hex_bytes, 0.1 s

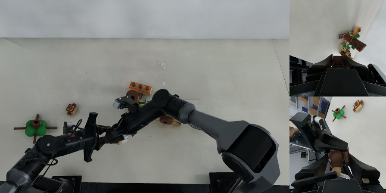R -107 679 165, -75 58 -32, 40 78 48, 55. L -133 698 180, 60 70 38, 17 -58 79, 30. Camera 849, 0 91 42, 100 0 0

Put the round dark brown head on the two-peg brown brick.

800800800800800800CD7800800800800800800FFF
